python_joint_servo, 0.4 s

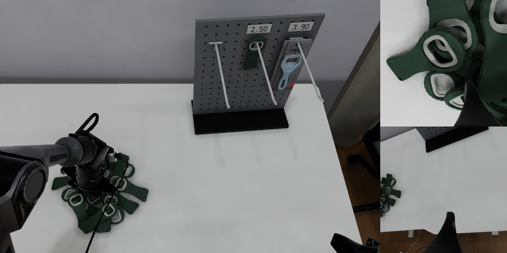R joints 13 14 -34 7 66 24, 113 -256 315, 68 27 -68, -2 -92 -39, 68. L joints -13 119 -60 22 44 -10, 311 288 35, -9 26 -96, -36 -91 -21, 35. Camera 7 23 844, 53 -1 -84, -1 -100 1
right.servo_j([0.231, 0.238, -0.598, 0.118, 1.155, 0.410])
right.gripper.move(0.068)
left.servo_j([-0.222, 2.076, -1.045, 0.380, 0.763, -0.166])
left.gripper.move(0.035)

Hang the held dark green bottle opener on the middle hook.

right.servo_j([0.393, 0.846, -0.945, 0.262, 1.154, 0.983])
left.servo_j([-0.359, 1.855, -1.009, 0.342, 0.810, -0.067])
left.gripper.move(0.024)
